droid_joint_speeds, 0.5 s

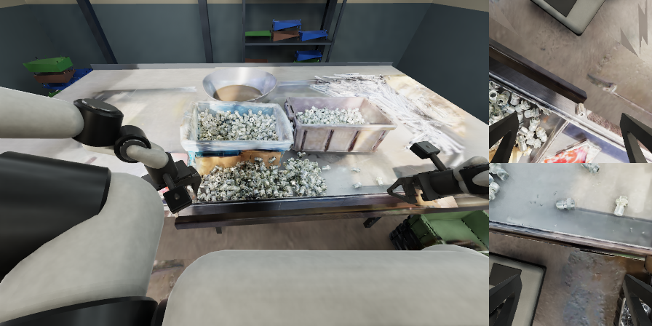R joints 45 70 72 -135 67 74 -24, 382 -400 132, 48 13 -87, 24 -97 -1, 89. L joints -4 126 -1 -149 3 -23 -53, 323 229 156, -11 -9 -99, -57 82 -1, 89. Torso joints 704. Base. Camera 62 58 564, 70 0 -72, 0 -100 0

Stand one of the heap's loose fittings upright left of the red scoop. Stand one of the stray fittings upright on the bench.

[0.00, 0.00, 0.00, 0.00, 0.00, 0.00, 0.00, 0.02, 0.00, 0.00, 0.00, 0.00, 0.00, 0.00, 0.00, 0.01, 0.000, 0.050, -0.001, -0.007]
